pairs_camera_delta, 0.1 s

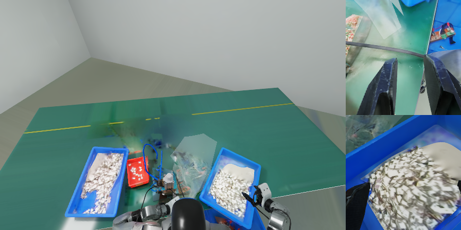R 419 412 823, -37 -14 92, 92 -21 34, 82. L 51 541 887, 75 22 63, 39 61 -69, 22. Camera 1094, 2 -67 -74

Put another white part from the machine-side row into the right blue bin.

R: position x=+0 y=+0 z=+0 rotation rx=+0.1 ry=+0.0 rz=-0.1 | L: position x=-11 y=+1 z=+0 rotation rx=+0.3 ry=-0.7 rz=-2.2 grip=+1
